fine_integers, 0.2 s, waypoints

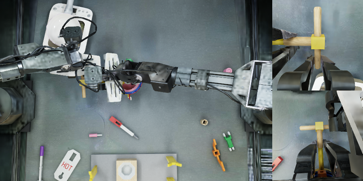R 80 141 64, -4 71 -70, 100 7 1, 14. L 111 187 71, 1 1 -100, -8 100 1, 10. Camera 0 7 849, 7 0 -100, 0 -100 0
8037,14099,6429,-16835,-18128,-7121,1357,11112,18691,7134,-1195,31274,173,1000

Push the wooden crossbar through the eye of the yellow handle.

8040,14103,6435,-16842,-18114,-7116,485,11113,18690,7133,-1191,31274,172,0
